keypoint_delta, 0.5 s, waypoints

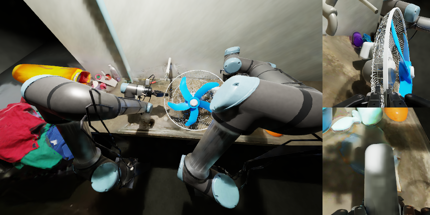R 505 601 474, 28 90 -35, -32 -26 -91, 45. L 13 540 429, 97 25 -3, 13 -62 -78, 11. Camera 746, -4 86 51, 100 5 0

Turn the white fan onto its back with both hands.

R503535530491483446519499520 L506530505500502514502492495
